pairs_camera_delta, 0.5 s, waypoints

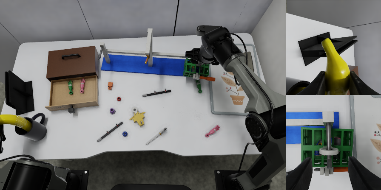R 227 -135 770, 9 3 100, 99 9 -10, 45. L -503 94 697, -31 -52 80, 1 -84 -54, 29. Camera 844, -4 -40 -92

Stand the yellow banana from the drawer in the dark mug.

R: position x=+0 y=+0 z=+0 rotation rx=+0.0 ry=+0.1 rz=+0.0 grip=+1 | L: position x=+5 y=+10 z=+13 rotation rx=+0.3 ry=+0.2 rz=+1.0 grip=-29
